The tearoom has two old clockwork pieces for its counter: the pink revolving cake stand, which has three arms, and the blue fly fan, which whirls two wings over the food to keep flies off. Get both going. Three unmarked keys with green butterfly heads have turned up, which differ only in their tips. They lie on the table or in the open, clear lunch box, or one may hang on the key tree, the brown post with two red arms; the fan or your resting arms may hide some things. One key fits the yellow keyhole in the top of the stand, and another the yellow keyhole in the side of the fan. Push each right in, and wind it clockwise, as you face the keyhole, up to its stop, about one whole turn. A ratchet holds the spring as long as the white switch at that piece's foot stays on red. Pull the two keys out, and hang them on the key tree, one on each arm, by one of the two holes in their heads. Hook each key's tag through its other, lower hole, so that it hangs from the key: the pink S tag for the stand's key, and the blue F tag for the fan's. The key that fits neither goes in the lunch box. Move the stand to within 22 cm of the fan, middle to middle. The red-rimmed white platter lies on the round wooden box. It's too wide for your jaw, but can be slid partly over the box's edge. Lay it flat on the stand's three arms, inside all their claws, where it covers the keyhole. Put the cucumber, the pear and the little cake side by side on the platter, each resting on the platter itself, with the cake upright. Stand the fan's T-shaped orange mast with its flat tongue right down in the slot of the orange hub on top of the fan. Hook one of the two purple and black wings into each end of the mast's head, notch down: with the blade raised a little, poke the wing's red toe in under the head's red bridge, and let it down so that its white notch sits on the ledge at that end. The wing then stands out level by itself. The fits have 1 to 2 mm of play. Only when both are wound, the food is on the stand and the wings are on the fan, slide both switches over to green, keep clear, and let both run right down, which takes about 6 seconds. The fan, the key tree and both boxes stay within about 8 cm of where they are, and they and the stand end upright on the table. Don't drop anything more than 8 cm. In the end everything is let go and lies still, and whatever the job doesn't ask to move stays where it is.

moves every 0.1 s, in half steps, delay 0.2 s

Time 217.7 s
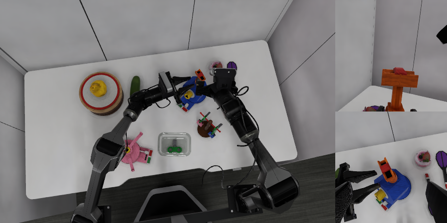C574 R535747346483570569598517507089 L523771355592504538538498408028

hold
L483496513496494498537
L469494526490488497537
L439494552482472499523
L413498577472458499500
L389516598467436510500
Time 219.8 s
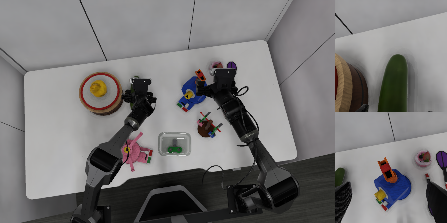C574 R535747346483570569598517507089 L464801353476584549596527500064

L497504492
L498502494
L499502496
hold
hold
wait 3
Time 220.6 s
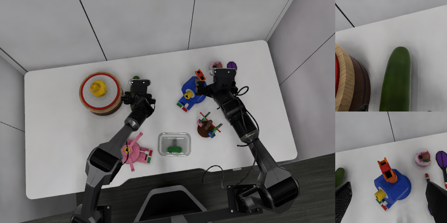C574 R535747346483570569598517507089 L463801351476585547596528500064

hold
hold
hold
hold
hold
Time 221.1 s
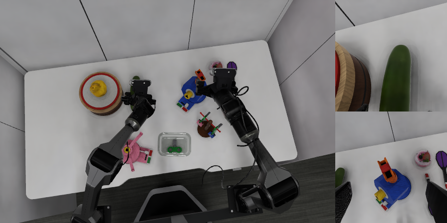C574 R535747346483570569598517507089 L463801351474585547596529500064

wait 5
L496514511
L492528519
L486544528
L480550533
L481544535
L485534529
L490524523
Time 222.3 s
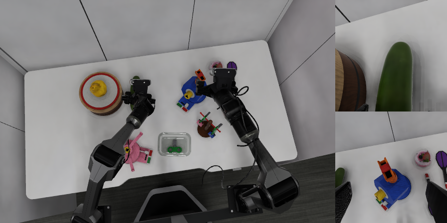C574 R535747346483570569598517507089 L461810355473585545595530500064

L495518519
L497510515
L496504511
L498502507
L496502505
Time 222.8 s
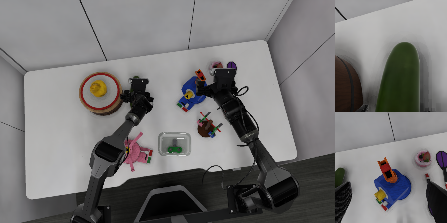C574 R535747346483570569598517507089 L460813358473585546595530500064

L496502505
L498502504
L496502505
L496502505
L498502504
L498502504
L498502504
L496502505
L495502504
L497502502
L497502502
L497502502500500500491
L497502502500500500491
L497502502502500499482
L497500502502500499482
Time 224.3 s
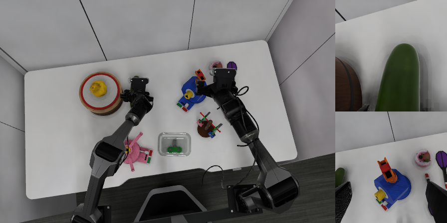C574 R535747346483570569598517507089 L460814358473585546595530500056

L497500502502500499482
L497502502502500499482
L497502502502500499482
L498502501502500499491
L498502501500500497491
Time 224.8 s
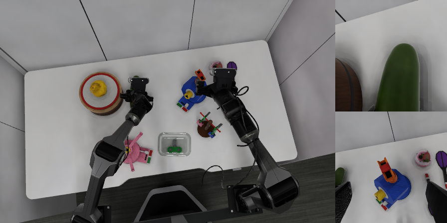C574 R535747346483570569598517507089 L460813358473584547595531500043

L498496501500500497491
L500490500
L499486498
L497480500
L497476500
L499472498
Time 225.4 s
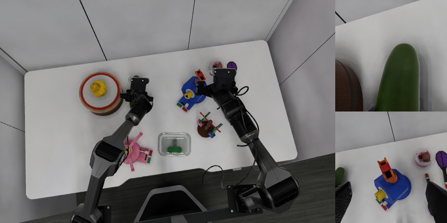C574 R535747346483570569598517507089 L460813358473584547595531499043

L497470500
L497470500
L498468501
L498468501
L498468501
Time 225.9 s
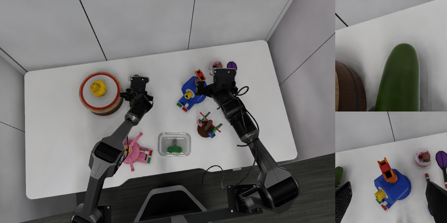C574 R535747346483570569598517507089 L460810358473584547595531498043

L498470501
L498476501
L501482502
L500484503
L501486502
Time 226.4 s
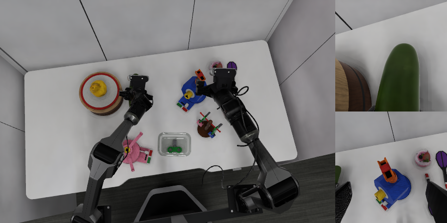C574 R535747346483570569598517507089 L459807358473584546595532498043

L500494500
L500500500
L500506500
L500504500
hold
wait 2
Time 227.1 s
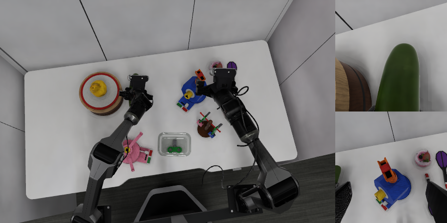C574 R535747346483570569598517507089 L459807358473584547595531499043

hold
hold
hold
hold
hold
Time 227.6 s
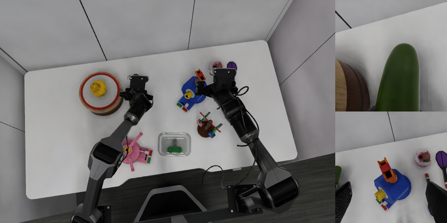C574 R535747346483570569598517507089 L460808358474584547595530499043

hold
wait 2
L502480503503498498490
L504464505508498497490
L504430505515498491490
L502402506522498486490
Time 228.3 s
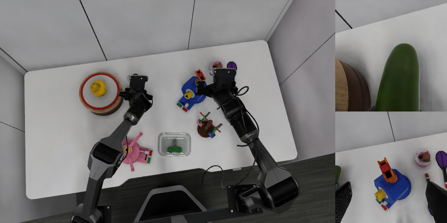C574 R535747346483570569598517507089 L459806358474584548596529500043

L496378505528498484490
L488366507532496483490
L471366502532494483490
L459368499531492484490
L438380492529488485490
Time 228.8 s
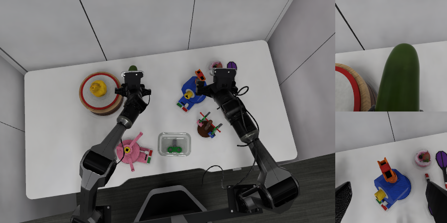C574 R535747346483570569598517507089 L459782359482577562598517507043

L425390487527486486490
L421416485523484490490
L421438485516484495490
L422454484512486496490
L420472481509486498490
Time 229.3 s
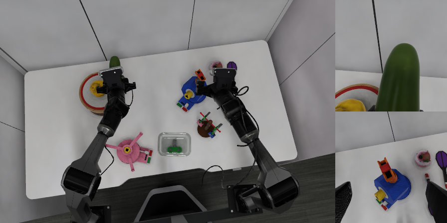C574 R535747346483570569598517507089 L443761357481567572598506520043

L420480478506486501490
L417486478504484502490
L418498475500484503490
L418508472498484504490
L418514469498484504490
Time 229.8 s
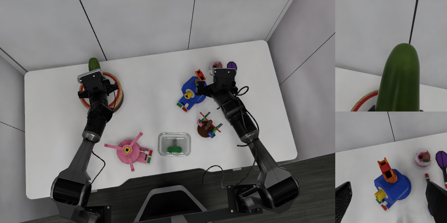C574 R535747346483570569598517507089 L427757352473564572595504532043

L421524470494484505490
L424530467492484506490
L427534468489486506490
L432542464488486507490
L435548464486488505490
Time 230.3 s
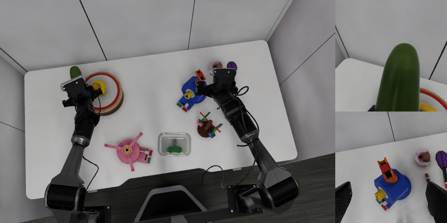C574 R535747346483570569598517507089 L410763345463567564590509543043

L439552463485490507490
L460534478491494505490
L465538477488494504490
L462548474485494504490
L456564468481494505490
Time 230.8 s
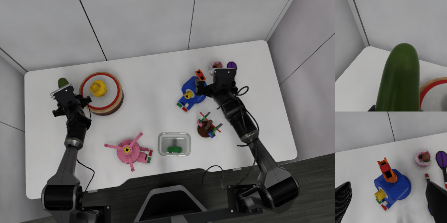C574 R535747346483570569598517507089 L399771338457571555586515549043

L466552476485496504490
L469558476484498505490
L469564473482498503490
L467576470478496501490
L465584464476496501490
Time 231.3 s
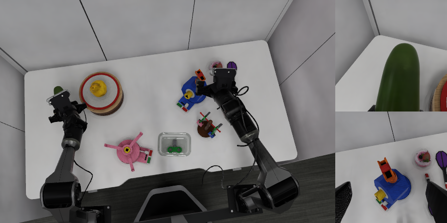C574 R535747346483570569598517507089 L392781332454575547584521550043

L468586464476496501490
L476568473481500502490
L482562476483500501490
L484556479486500501490
L488544484488500501490
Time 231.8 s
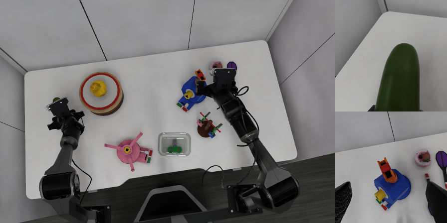C574 R535747346483570569598517507089 L386795325453581535583527549043

L490542487490500500490
L494538492493500500490
L495532494
L498530494
L498528497
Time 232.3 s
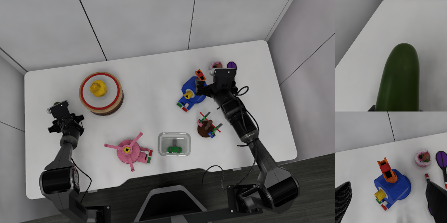C574 R535747346483570569598517507089 L385801323453582531582529549043

L498530497
L498528497
L498526497
L498526497
L498526497
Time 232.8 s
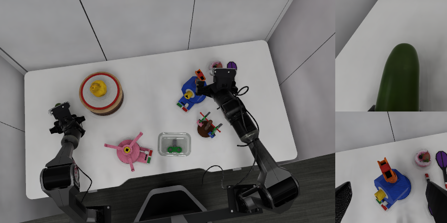C574 R535747346483570569598517507089 L385805323453582532583529548043

L499520496
L499516496
L499512496
L499512496
L499512496
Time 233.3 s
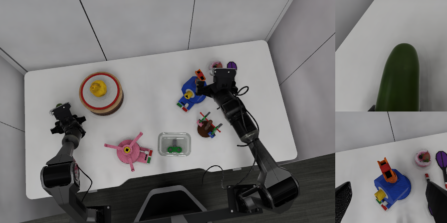C574 R535747346483570569598517507089 L385807323453582532583528549043

L499512496
L499510496
L499510496
L499510496
L499510496
L499510496
L499510496
L499510496
L498508497
L499508496
L498508497
L498506497
L499506496
L498506497
L498506497
L498506497
L498506497
L498506497
L499506498
L499504498
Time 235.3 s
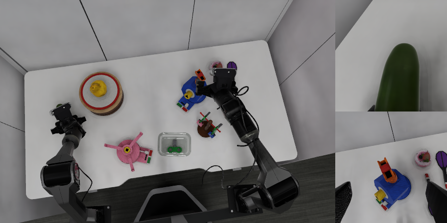C574 R535747346483570569598517507089 L385808323453583531583529548043

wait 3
L499502498500498500490
hold
L499502498502496499490
L500504497503494498490
L500504497505492496490
L500504497505492496490
L502504499505492496490
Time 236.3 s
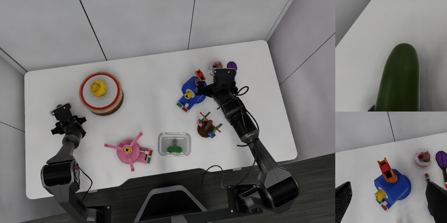C574 R535747346483570569598517507089 L385809323453583530582528550043

L502506499503492498490
L503506498503492498490
L503506498503492498490
L500504497505492496490
L502504496503492498490
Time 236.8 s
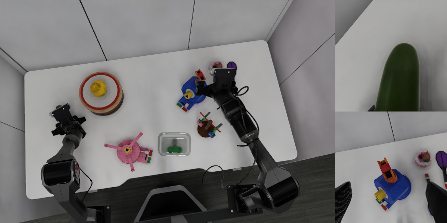C574 R535747346483570569598517507089 L384809323453583530580526554043

L503504498503492498490
L503504498503492498490
L503504498503492498490
L503504498503492498490
L503504498503492498490
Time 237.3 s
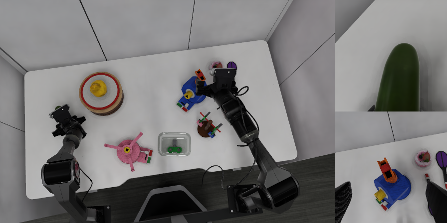C574 R535747346483570569598517507089 L384810322453583530578523558043

L503506498503492498490
L502506496503492498490
L504504495503492498490
L505504496503494498490
L503506498502494499490
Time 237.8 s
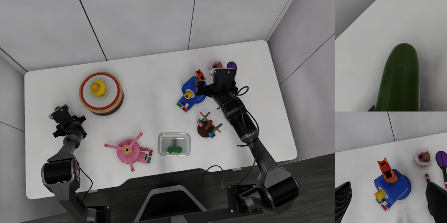C574 R535747346483570569598517507089 L384811322453583530576521562043

L502508499
L504510499
L503510500
L503510500
L502510499
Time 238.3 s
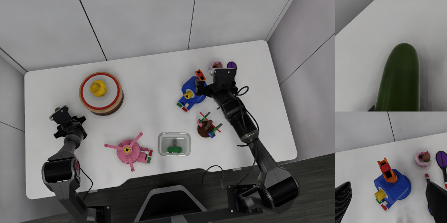C574 R535747346483570569598517507089 L384812322453583529575520563043

L503514498
L503514498
L504514495
L505514494
L505514494
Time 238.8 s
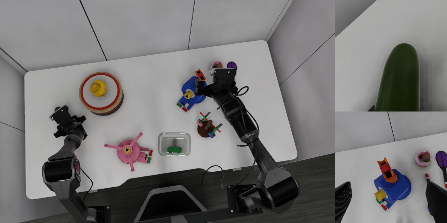C574 R535747346483570569598517507089 L384812323452582530575520563043

L505514494
L505514494
L505514494
L505512494
L505512494
L505512494
L505514494
L505514494
L505512494
L505512494
L505512494
L505512494
L505512494
L504512495499498498516
L505510496499498498516
L505506496499500498511
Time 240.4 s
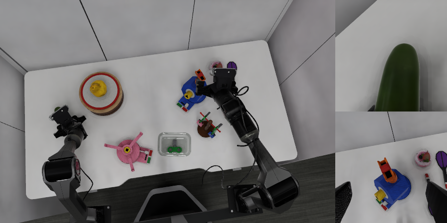C574 R535747346483570569598517507089 L384813322452583530574520564047

L504498502
L504498502
L504498502
L512488499
L516476495
L521462489
L521446489
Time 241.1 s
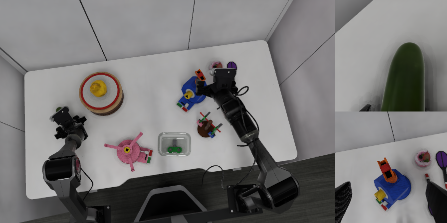C574 R535747346483570569598517507089 L385814321452583528574521564058

L517438489
L516438488
L511448489
L508458491
L502470496
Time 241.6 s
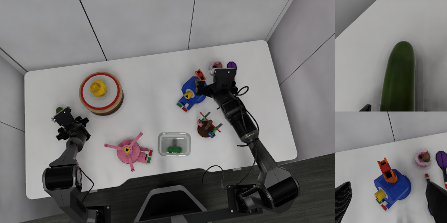C574 R535747346483570569598517507089 L390806318453584529575520563058

L499476498
L498482501
L497482502
L497482502
L497482502
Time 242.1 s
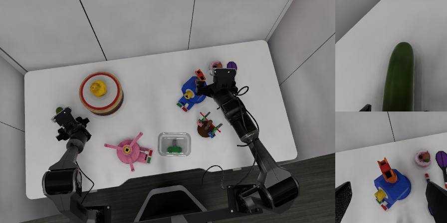C574 R535747346483570569598517507089 L390804318453584528575521563058

L497482502
L497482502
L497482502
L497482502
L497486502
L498490501
L498496501
L500496503
hold
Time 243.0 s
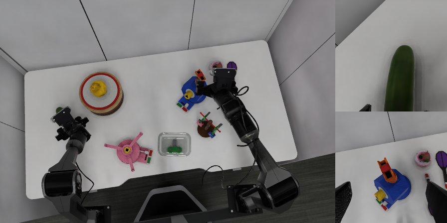C574 R535747346483570569598517507089 L390802318453583529574520564058

hold
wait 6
L496478505506490498540
L493458508509478495540
L514424522513474487528
L537402532515476481508
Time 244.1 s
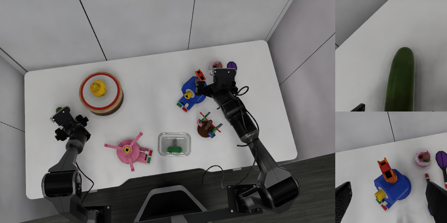C574 R535747346483570569598517507089 L390799319452583529572519567092

L577396544513500477500
L603400552510520477500
L622416560503544485500
L630428564500558490500
L622452570496564495500
